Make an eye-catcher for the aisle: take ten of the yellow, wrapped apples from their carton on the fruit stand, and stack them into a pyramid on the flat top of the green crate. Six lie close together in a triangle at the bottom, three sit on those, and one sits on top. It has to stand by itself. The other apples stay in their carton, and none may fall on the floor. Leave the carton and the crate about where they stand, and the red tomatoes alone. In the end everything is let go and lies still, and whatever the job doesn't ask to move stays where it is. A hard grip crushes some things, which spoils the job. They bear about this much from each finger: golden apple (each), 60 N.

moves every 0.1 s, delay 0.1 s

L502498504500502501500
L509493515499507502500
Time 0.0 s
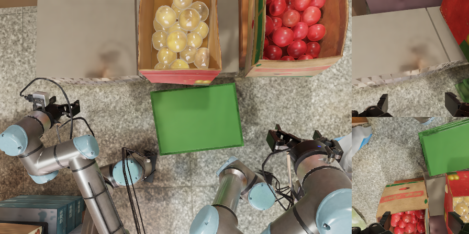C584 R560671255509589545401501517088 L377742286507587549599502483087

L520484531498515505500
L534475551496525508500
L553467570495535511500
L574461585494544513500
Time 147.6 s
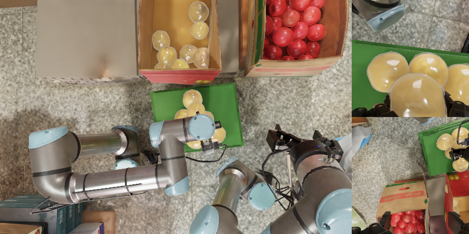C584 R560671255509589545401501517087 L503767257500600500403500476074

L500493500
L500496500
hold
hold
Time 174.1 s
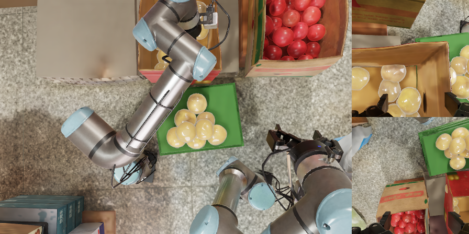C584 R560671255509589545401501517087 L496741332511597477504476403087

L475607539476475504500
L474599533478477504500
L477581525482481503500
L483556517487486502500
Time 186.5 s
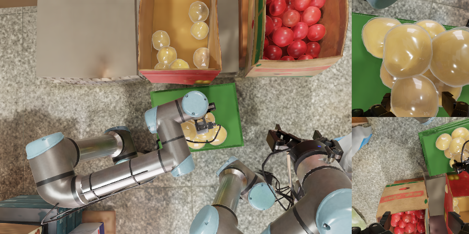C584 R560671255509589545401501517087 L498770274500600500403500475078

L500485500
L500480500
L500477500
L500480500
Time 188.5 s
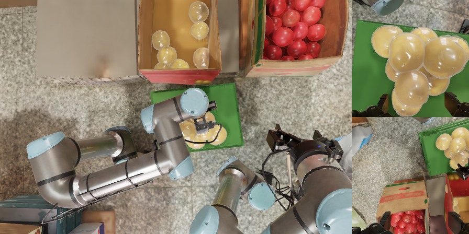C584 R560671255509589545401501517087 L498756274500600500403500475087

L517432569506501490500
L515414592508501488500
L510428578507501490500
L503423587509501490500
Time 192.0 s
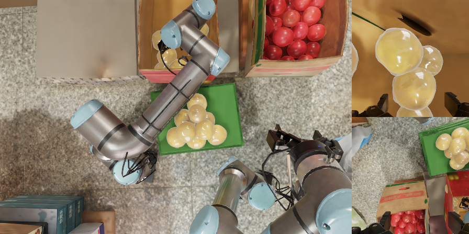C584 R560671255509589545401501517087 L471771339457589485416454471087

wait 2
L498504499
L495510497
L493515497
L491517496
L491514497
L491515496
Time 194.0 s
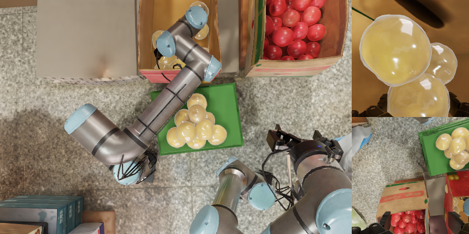C584 R560671255509589545401501517087 L465784337457589485416454471077

L500498499500500500460
L500498500500500500460
L503493501500500500460
L506488502
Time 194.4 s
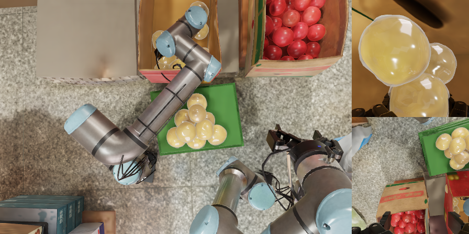C584 R560671255509589545401501517087 L465784337457589485416454471077

L508483503
L510481503
L511481504
L512480504
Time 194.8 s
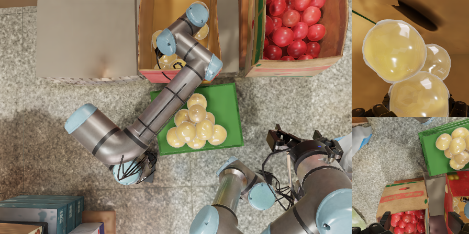C584 R560671255509589545401501517087 L467779337457589485416454471077

L512480504
L512480504
L510485504
L507490503
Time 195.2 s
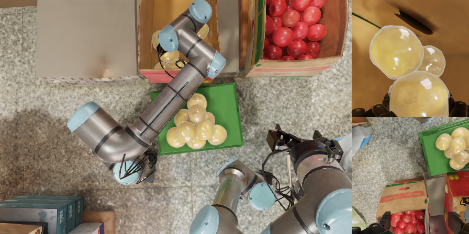C584 R560671255509589545401501517087 L469774338457589485416454471077

L505495502
L503498501
L502500501
hold
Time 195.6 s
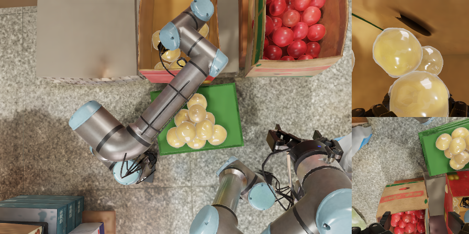C584 R560671255509589545401501517087 L470772339457589485416454471077

hold
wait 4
L509489499504500495490
L532457494512502483490
L561408485522504466490
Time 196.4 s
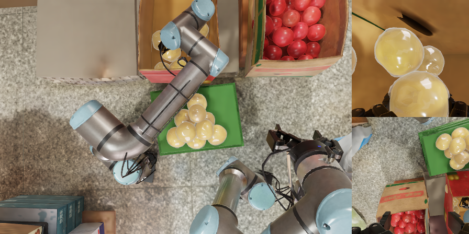C584 R560671255509589545401501517087 L472772339459590486415456471077

L557412485520504468490
L572368471527507455490
L554393475521506464490
L558359459525509455490
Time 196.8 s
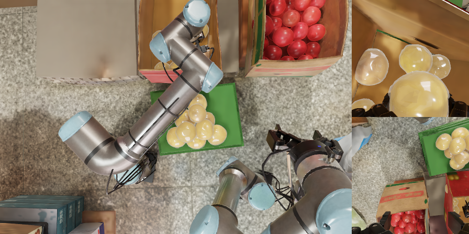C584 R560671255509589545401501517087 L487748334488599505405490469077

L541389466519508466490
L538371455520510462490
L525402464515508472490
L519411465513507475490
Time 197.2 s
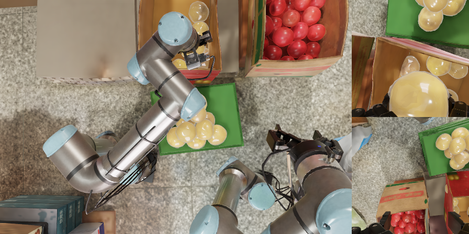C584 R560671255509589545401501517087 L498720326519596521406524477077

L511438475509505483490
L506460483506503489490
L502476490503502493490
L500487494502501496490
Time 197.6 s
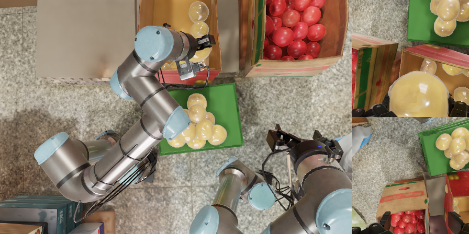C584 R560671255509589545401501517087 L501706320532591527409538483077

L500493497
L499495498
L499498499
hold
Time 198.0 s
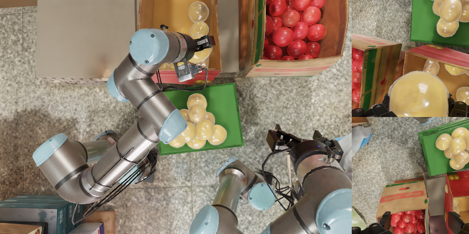C584 R560671255509589545401501517087 L501704319534590528410540483077

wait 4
L505511488497501502490
L513538455492504507490
L518574410485508515490
L516568415486507514490
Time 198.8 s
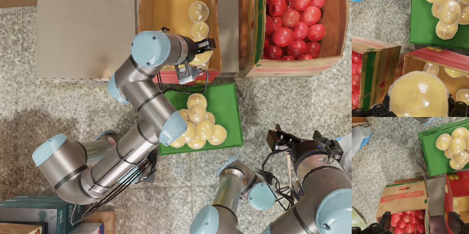C584 R560671255509589545401501517087 L503709313532592523408536484077

L508593385483509521490
L502571411487507516490
L490587393486508522490
L489566419490506517490
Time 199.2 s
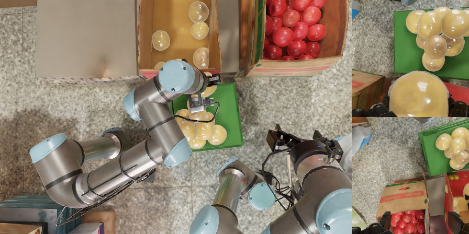C584 R560671255509589545401501517087 L505729289519598509403520487077

L479573413491507520490
L477563427493506517490
L481547446495505513490
L486531465497503509490
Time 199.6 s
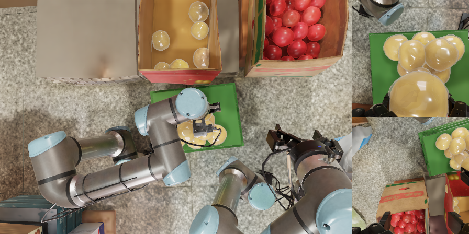C584 R560671255509589545401501517087 L501745269504600501400504491077

L491517481499502505490
L495508491
L498504496
L499502498
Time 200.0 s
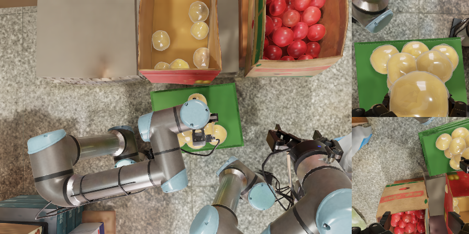C584 R560671255509589545401501517087 L499749265500600500400500493077

hold
hold
hold
hold
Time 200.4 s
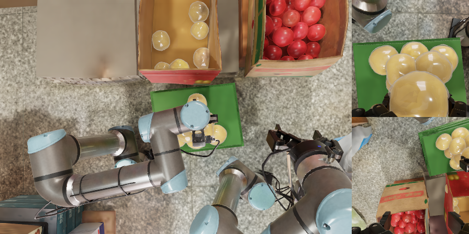C584 R560671255509589545401501517087 L498750264500600500400500493077

hold
L500505501
L501511501
L501517501
L501518501
L500518501
L500517500
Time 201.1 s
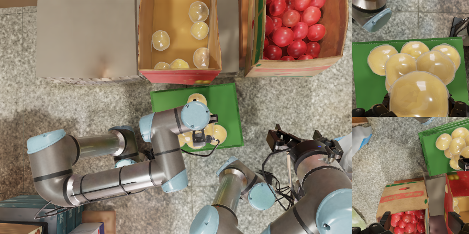C584 R560671255509589545401501517087 L499753265500600500400500493077

L500513500
L500509500
L500505500500500500514
L500503500500500500510
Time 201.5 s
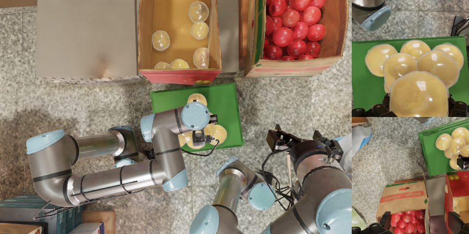C584 R560671255509589545401501517087 L499756265500600500400500493077

L500502500499500500510
L500502500499500500510
L500497500500500500510
L501492500
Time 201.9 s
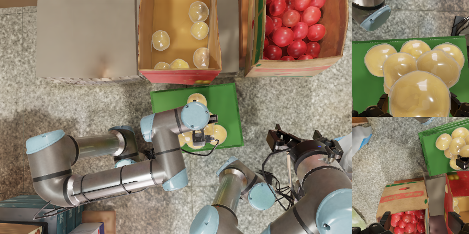C584 R560671255509589545401501517087 L498757265500600500400500493087

L501486500
L501480500
L501477500
L500480500
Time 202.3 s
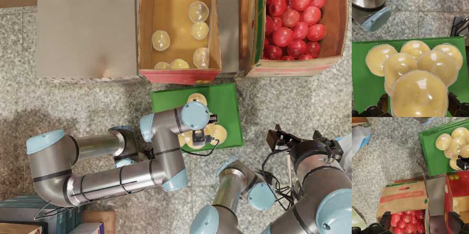C584 R560671255509589545401501517087 L499754265500600500400500493087

L500479500
L500478500
L500476500
L500475500
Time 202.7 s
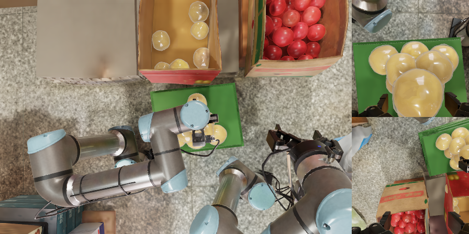C584 R560671255509589545401501517087 L498749265500600500400500493087

L501480500
L501486500
L501492500
L500495500
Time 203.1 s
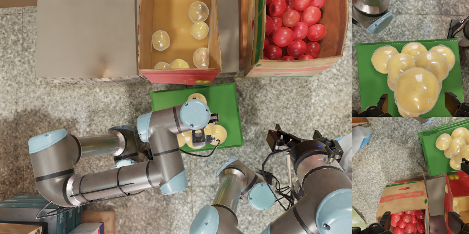C584 R560671255509589545401501517087 L499744265500600500400500493087

L500497500
L500498500
hold
hold
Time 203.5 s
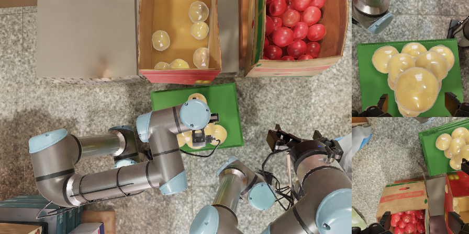C584 R560671255509589545401501517087 L499744265500600500400500493087

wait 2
L498486498
L492454493
L484425488
L480418487
L483434489
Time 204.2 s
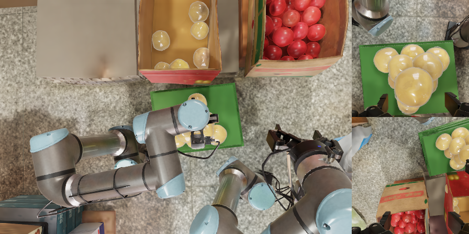C584 R560671255509589545401501517087 L497732263500600500400500493087

L487456493
L492476496
L496488498
L498495499
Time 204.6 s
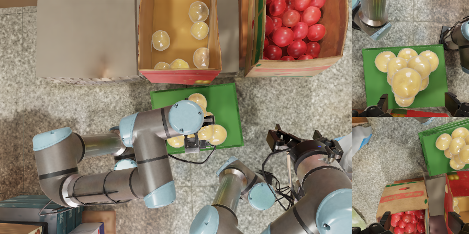C584 R560671255509589545401501517087 L494722261500600500400500493087

L499498500
hold
hold
hold
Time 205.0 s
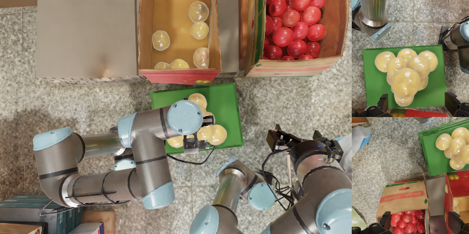C584 R560671255509589545401501517087 L493721261500600500400500493087

hold
hold
hold
hold
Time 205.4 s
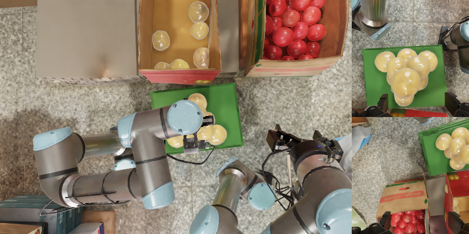C584 R560671255509589545401501517087 L493721261500600500400500493087

hold
hold
hold
hold
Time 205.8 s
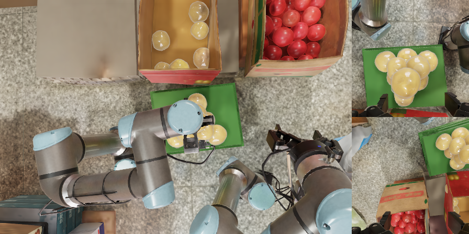C584 R560671255509589545401501517087 L493721261500600500400500493087

hold
hold
hold
hold
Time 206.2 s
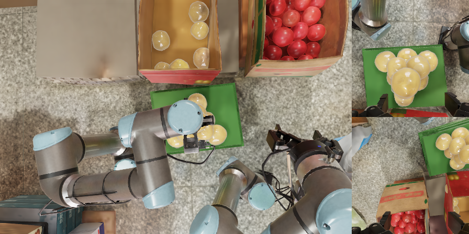C584 R560671255509589545401501517087 L493721261500600500400500493087

done
